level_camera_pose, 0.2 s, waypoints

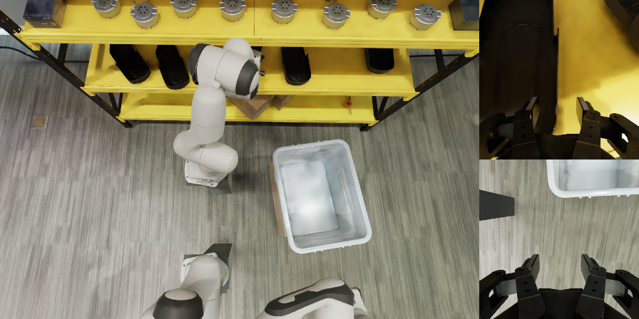R 325 958 -292, 0 100 0, 99 0 11, 50. L 79 1178 775, 16 85 51, 95 1 -32, 44. Camera 1648, 0 97 23, 100 0 0
R581740177500600500599500511050 L520795444516585551595501468044

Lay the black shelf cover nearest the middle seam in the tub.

L522800449517583553595501468044
